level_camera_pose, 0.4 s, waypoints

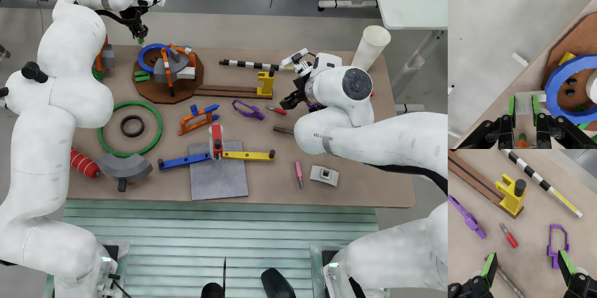R 230 902 630, -18 83 53, 79 -20 58, 82. L -293 977 913, 0 100 -1, 67 0 -74, 27. Camera 1036, 1 90 44, 100 -1 0
R558726408482583553579480558082 L427744478500600499567500426027

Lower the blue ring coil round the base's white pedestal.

L432743472500600500568499427000
